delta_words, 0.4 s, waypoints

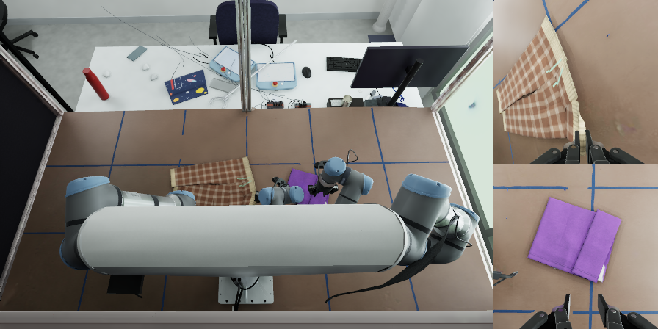R 330 1358 504, 0 100 0, 100 0 0, 44. L 28 1466 514, -54 82 21, 76 57 -30, 11. Camera 1544, -2 90 44, 100 2 0

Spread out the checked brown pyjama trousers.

R right 0 tipaway 0 open 1 L right 3 down 2 near 3 tipaway 0 close 11
